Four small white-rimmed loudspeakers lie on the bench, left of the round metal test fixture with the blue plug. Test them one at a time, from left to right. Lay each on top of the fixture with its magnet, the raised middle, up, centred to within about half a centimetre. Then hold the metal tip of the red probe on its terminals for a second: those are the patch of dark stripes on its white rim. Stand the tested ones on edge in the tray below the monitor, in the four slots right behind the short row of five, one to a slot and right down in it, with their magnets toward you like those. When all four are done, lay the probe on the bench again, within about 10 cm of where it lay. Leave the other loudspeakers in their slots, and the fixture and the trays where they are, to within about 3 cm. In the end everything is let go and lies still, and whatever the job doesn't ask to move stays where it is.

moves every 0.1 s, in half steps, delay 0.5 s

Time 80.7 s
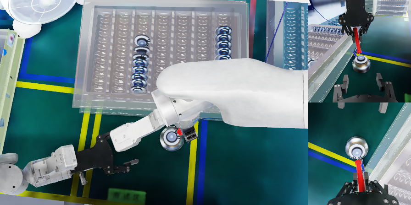C576 R501703281500600501460499592013e575610270 L470709269593522528529500404059e373627231

R500504496
R500504496
R500496496
R500486496
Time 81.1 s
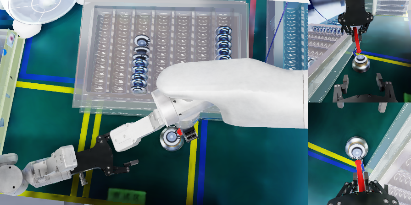C576 R501703281500600501460499592013e575610270 L470709269593523528529500404059e373627231

R522472498495500509490 L519504506
R542462502492500519490 L540510514
R583476508487504531490 L562510520
R609490507482504540490 L571512523
R613504505482506536490 L567510523
R599510502485506530490 L558508520
R568510501488506521490 L546508517
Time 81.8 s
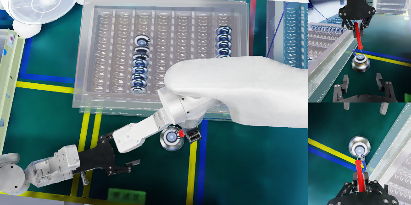C576 R505699280493600497458500591013e584608264 L473711270593523528529499404059e374630232

R548510501491506515490 L538508514
R522506498497502506490 L527506511
R510504497 L519504508
L509502505
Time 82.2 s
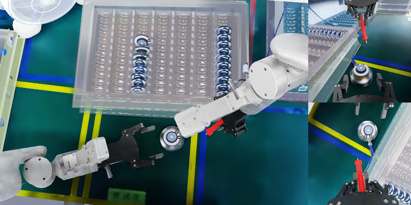C576 R524698281467593485457499591013e606608248 L486713274593523528529499404059e379637236

L504500504
L502500504
L502500504
hold
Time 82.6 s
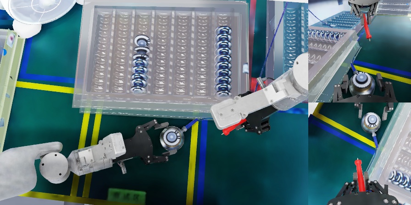C576 R530699281461591483460500591013e611610241 L492715275593523528529499404059e381641238

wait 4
L498498500
hold
L498498500500498500460
L498500500500500500460
L498500496500500500460
